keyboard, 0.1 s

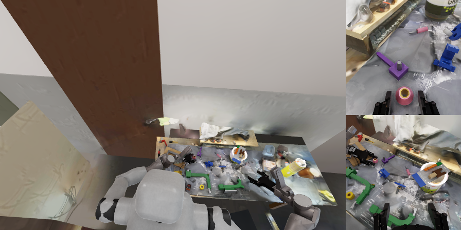R 519 937 330, -38 57 73, 89 0 46, 70. L 195 1176 554, 80 50 33, 38 -1 -92, 47. Camera 1193, 2 76 65, 100 -2 0

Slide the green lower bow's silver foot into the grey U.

L> a4 r3 s1
